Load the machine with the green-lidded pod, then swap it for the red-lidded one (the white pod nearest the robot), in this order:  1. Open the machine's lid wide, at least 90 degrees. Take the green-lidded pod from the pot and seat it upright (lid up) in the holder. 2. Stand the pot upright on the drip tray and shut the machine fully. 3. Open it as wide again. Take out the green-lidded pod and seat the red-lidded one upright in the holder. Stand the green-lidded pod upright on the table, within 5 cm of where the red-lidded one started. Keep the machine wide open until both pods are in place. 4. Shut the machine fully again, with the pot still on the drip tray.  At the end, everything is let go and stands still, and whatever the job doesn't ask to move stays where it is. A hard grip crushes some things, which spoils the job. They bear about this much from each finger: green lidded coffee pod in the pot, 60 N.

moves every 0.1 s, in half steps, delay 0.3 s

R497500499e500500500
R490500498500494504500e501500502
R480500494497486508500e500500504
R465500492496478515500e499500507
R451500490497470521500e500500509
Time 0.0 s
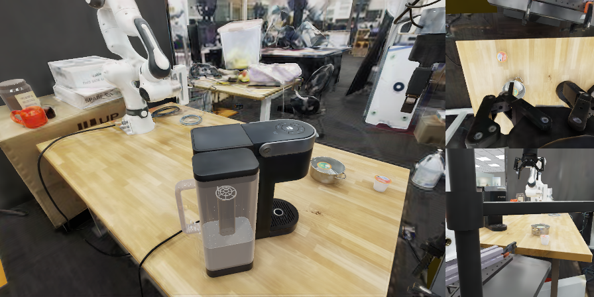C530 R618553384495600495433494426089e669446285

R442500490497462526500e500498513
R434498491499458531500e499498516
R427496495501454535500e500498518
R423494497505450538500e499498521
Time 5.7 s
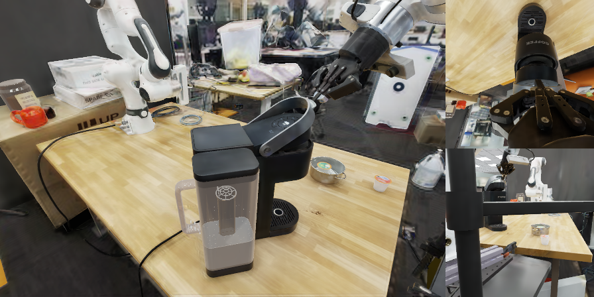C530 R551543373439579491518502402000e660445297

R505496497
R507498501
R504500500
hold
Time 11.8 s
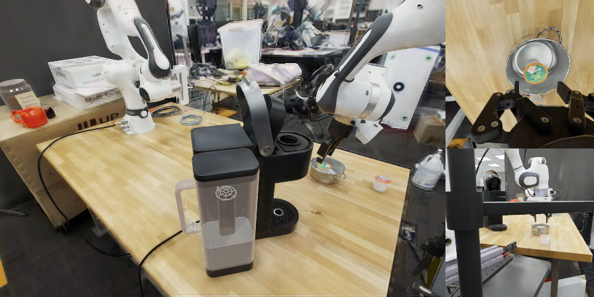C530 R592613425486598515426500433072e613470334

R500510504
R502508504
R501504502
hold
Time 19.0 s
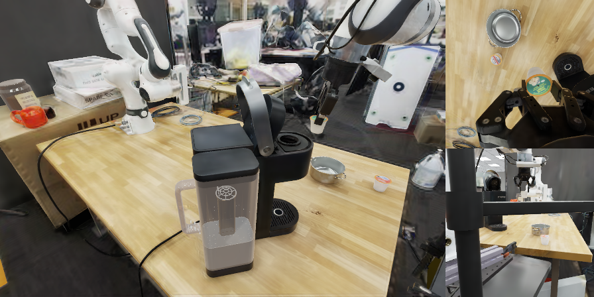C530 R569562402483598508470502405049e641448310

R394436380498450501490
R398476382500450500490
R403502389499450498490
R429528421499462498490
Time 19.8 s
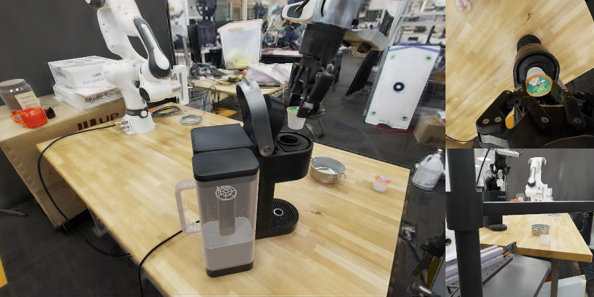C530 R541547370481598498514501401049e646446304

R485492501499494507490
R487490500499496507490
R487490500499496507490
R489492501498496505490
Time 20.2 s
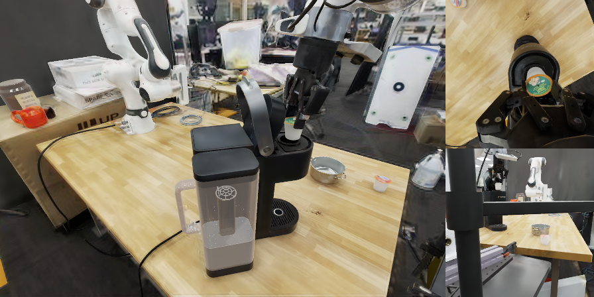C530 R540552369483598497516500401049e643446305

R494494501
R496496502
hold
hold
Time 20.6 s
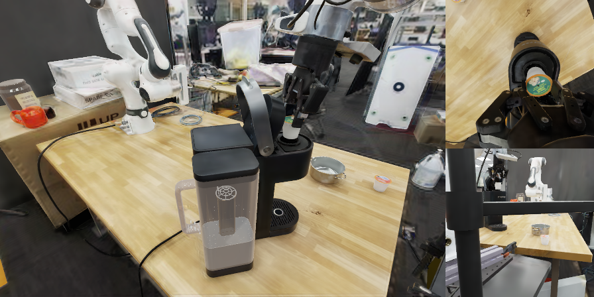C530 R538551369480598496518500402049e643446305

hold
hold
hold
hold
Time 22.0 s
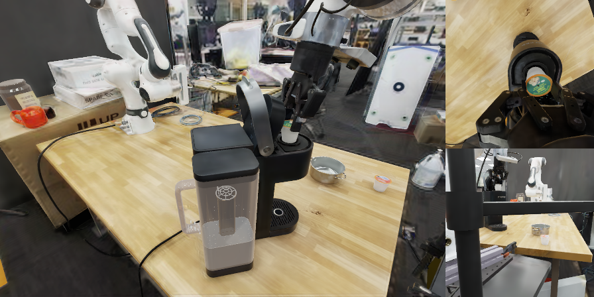C530 R538554369481598495518499402049e640447305

R502528499
R502520499
R504518498
R505518497
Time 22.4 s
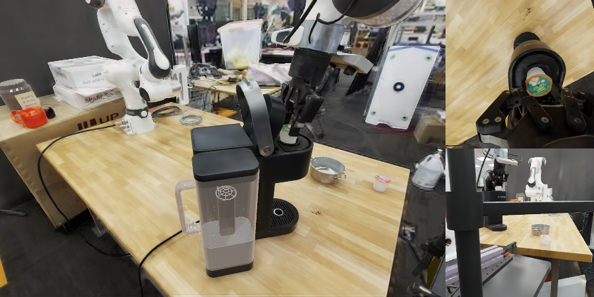C530 R538557369481598495518499402049e638447305

R506516495
R505512496
R505508496
R503506496
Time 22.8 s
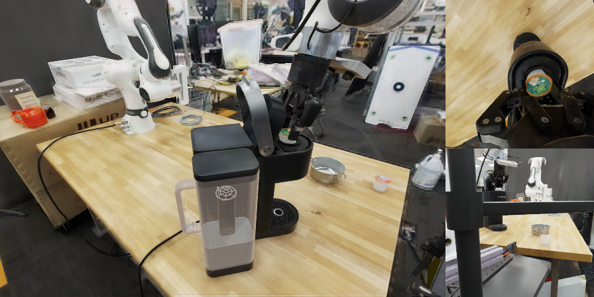C530 R538559369481598495518499402049e637448305

R504506498
R504504498502500504514
R505504496502500504513
R503500496501500502513
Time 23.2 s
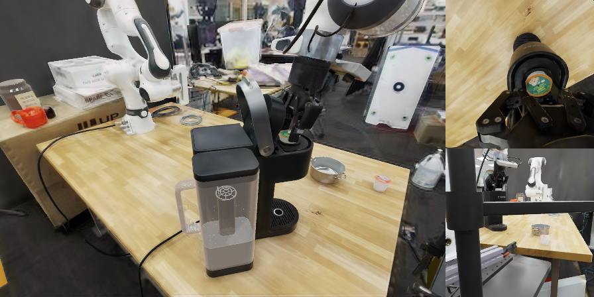C530 R538560369481598495518499402049e636448305

R503498496501500502506
R503494496
R503494496
R503494496
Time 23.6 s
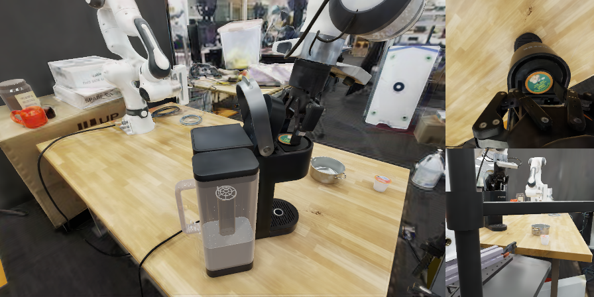C530 R538562369480598496518500402062e636448305

R503496496
R503498496
hold
hold
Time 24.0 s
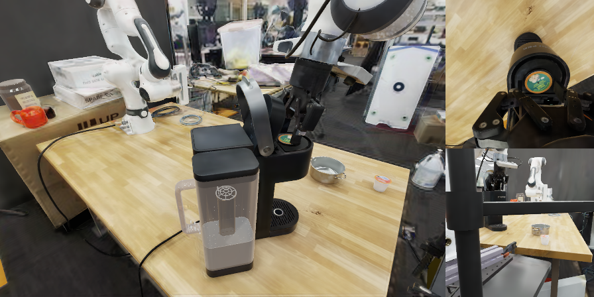C530 R538561369480598496518500402062e637448305

hold
hold
hold
hold
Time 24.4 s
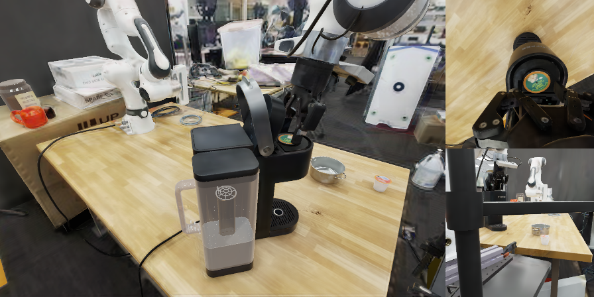C530 R538561368479598496518500402062e638447305

R519472513502506504500
R539444521502510508500
R576444557501518515500
R608456584500524520500
R628500601499524521478
R631540604500518520478
R615572594500520522481
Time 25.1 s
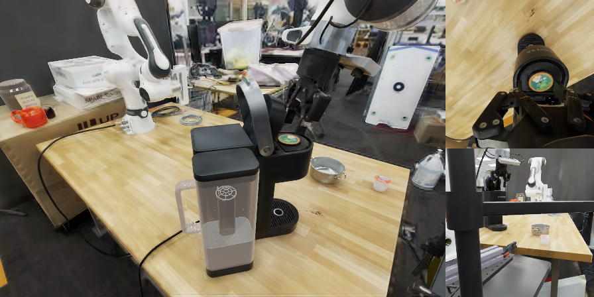C530 R543556374475597498514502401062e643446305

R599590588500524524492
R583594582502524523500
R575596584504522518500
R571598588505520515500
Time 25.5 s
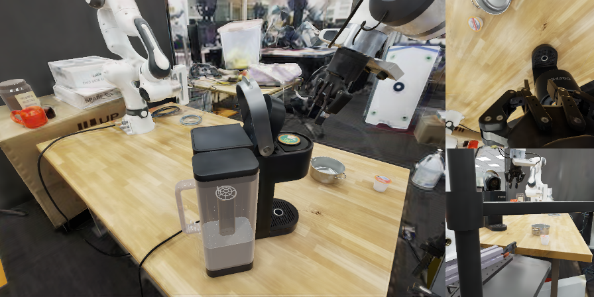C530 R562559390464593502502503400040e651446307

R569600594506518513500
R573608603506520513500
R575614613506520513500
R574620620504518518500
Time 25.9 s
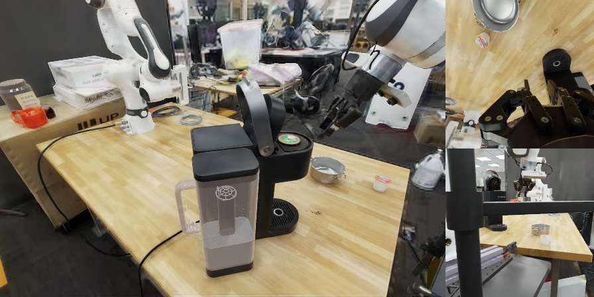C530 R574571398453588505491501400040e647447309

R574626624505518520500
R573630627505518520500
R574634629505518520500
R560622618505514520500
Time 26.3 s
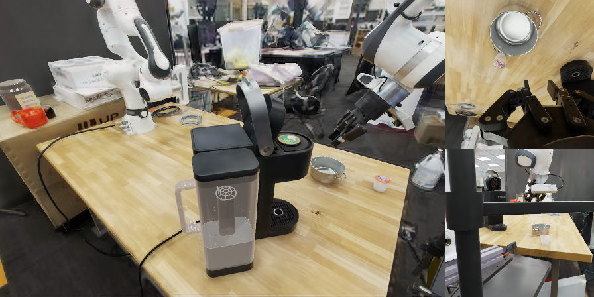C530 R589588411446583514477502403040e631453319

R549608608504512518500
R522574580504506514500
R499542558504502509500
R481516540505498506500
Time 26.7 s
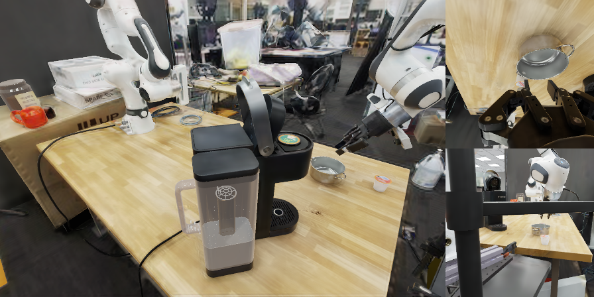C530 R604605425441578522466500406040e622465335

R472500531505496506500
R474496525505496506500
R480496523504498505500
R486500518
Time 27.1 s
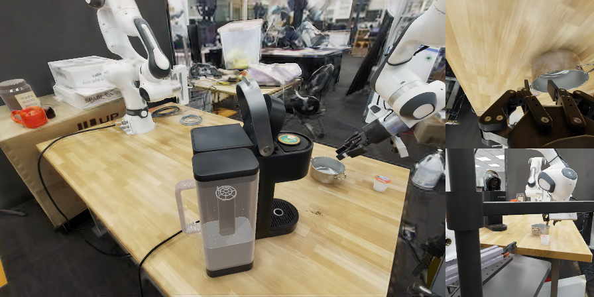C530 R608613430440576523463499407040e619473343

R494504510
R497506504
R501504502
hold
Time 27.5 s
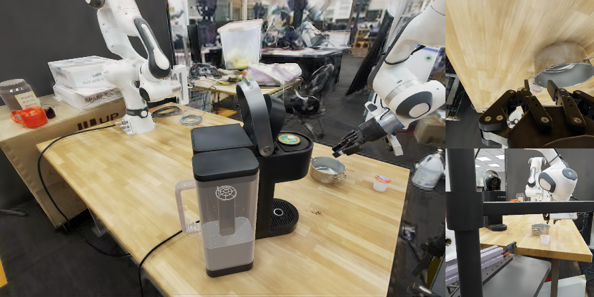C530 R605612433438575524464500407040e619474344

hold
R502496499
R502496499
R501496497
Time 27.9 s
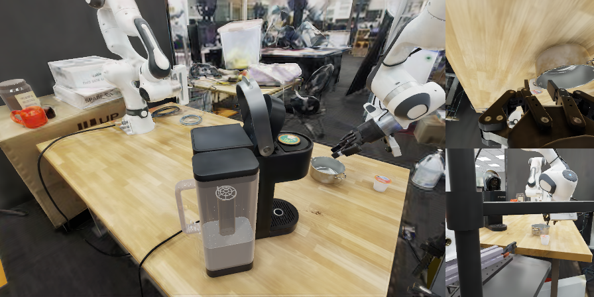C530 R605613433438575524464500407040e618475344

R501496497
R498496496
R498498496
R500498496
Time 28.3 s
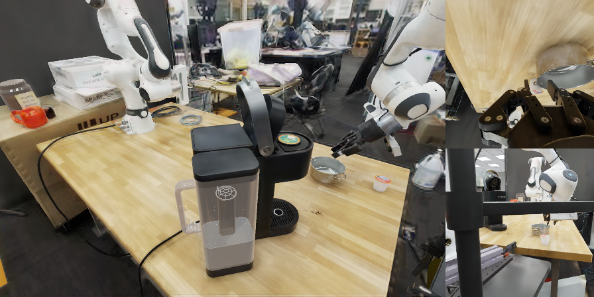C530 R605613434438575524464500407040e618475344

R500498496
R501498497
R501498497
R491512500
R482522500
R480524500
R478532501
R480536505
R485532510
R486532513
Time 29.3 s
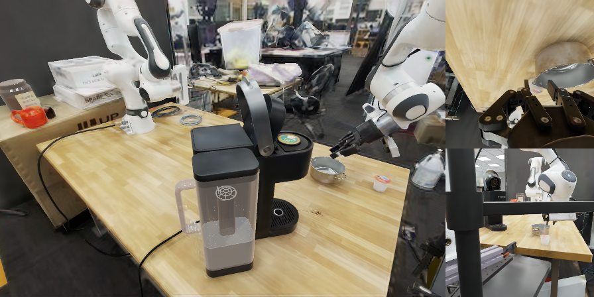C530 R603613433437574524464500407040e617476344

R487530515
R485530516
R489526514
R489526514
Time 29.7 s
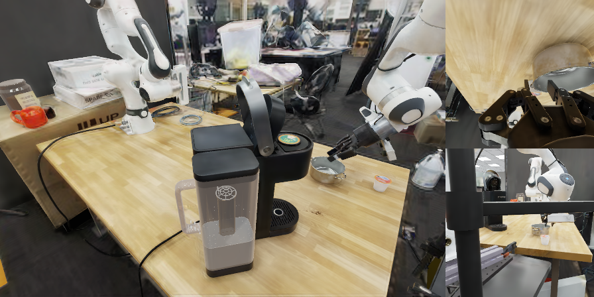C530 R601616432437574524464499407040e616478345

R489526514
R491524513
R494522512
R497518512
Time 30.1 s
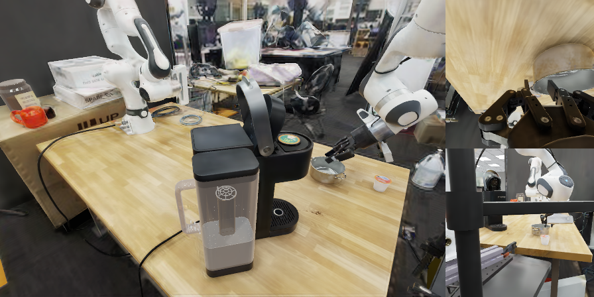C530 R600618433437574524464499407040e615479346

R499516512
R499514512
R499514512
R498514510
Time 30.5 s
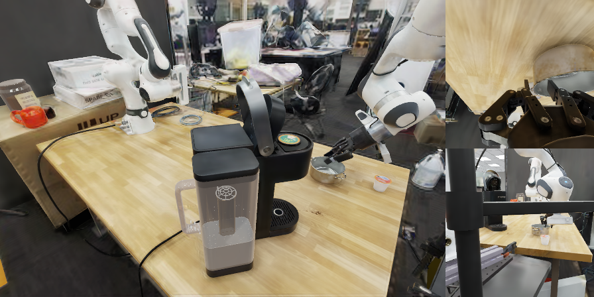C530 R599619433437574524464499407040e614480346

R502510508
R503508507
R504502505
R504498503
hold
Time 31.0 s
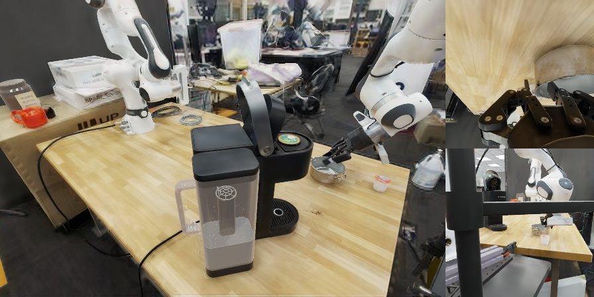C530 R598621434437574523465500407040e614482347

hold
R498496496
R498496496
R498496496
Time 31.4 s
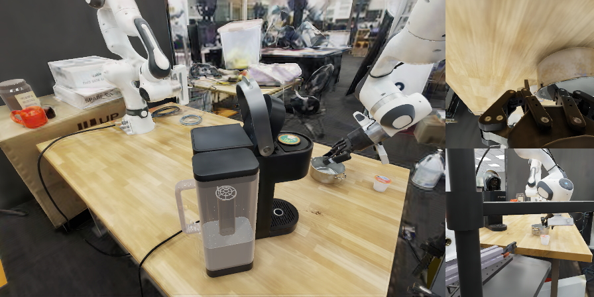C530 R599621435438575524464500407040e614482347

R499496498
R499496498
R499496498
R499496498
R499496498501500502460
R499496498501500502460
R499496498501500502464
R499496498498500501475
R500496496498500501485
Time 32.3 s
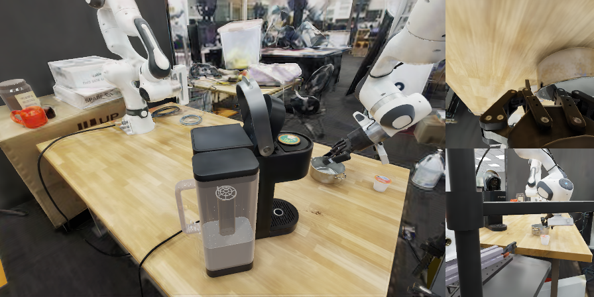C530 R599621435438575524464500407031e614482347

R500498496498500501494
R500498496498500501494
R500498496498500501494
R500498496
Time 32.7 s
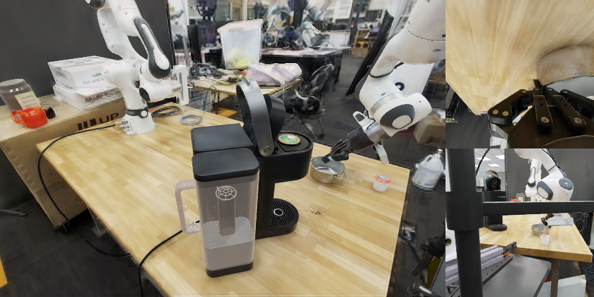C530 R598621435438575524464500407006e614482347

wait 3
R497478499
R496458495
R465442468500490500494
R438432439500484500494
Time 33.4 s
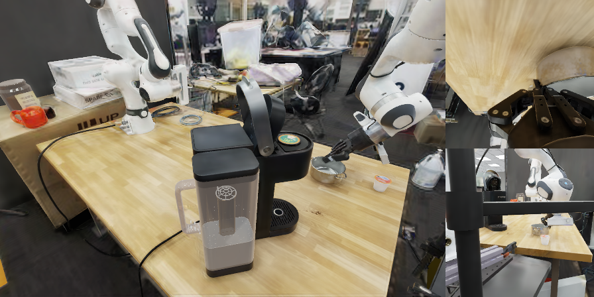C530 R598621434438574524464500407006e614481347

R404442404499476498494
R381458379498472496494
R370474365498468496494
R371482362500466496494
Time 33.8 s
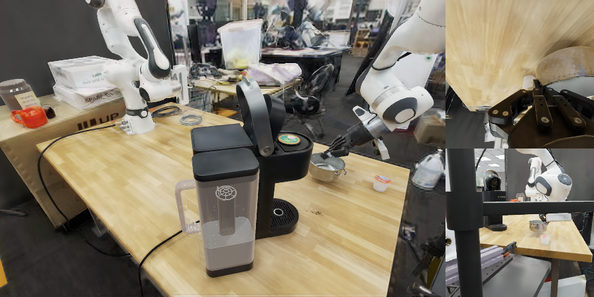C530 R593614431435573521469500405006e616476343

R377488366502466495494
R381490370502466495494
R386494377503466496494
R391498381503468496494
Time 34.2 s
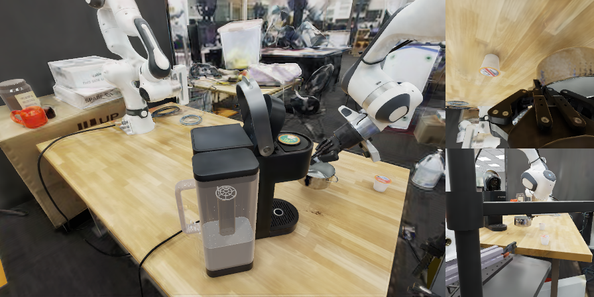C530 R574609414433573511483498401006e614469334

R415504405505474496494
R436508426505478496494
R470510459505488496494
R490508485503494496494
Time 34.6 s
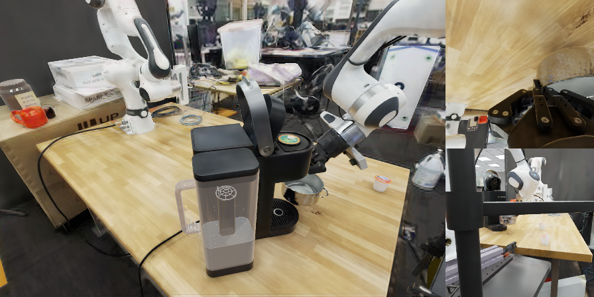C530 R552607392432573497502498400006e612466326

R505506502
R508506507
R508506507
R508506507
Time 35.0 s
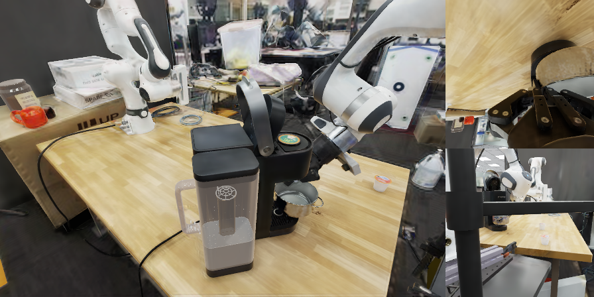C530 R545608384433574493509499400006e610466322

R507506506
R506506504
R503506501
R500504500
R500504500
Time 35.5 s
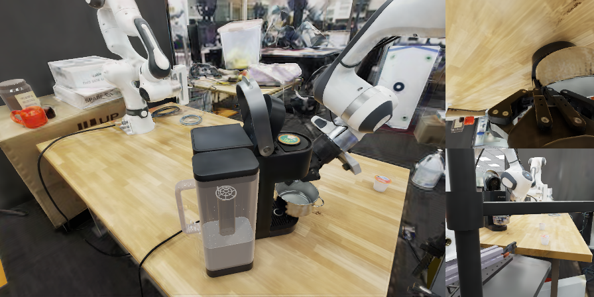C530 R546608384433574493509499400006e610466323

R500504500
R498504501
R497504499
R497504499
R498504501
R500504500
R501504502
hold
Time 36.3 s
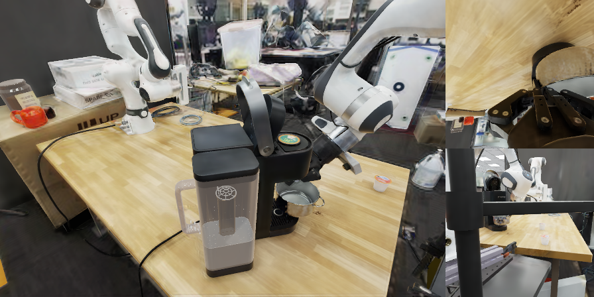C530 R547608384433574493510500400006e610466322

hold
hold
hold
hold
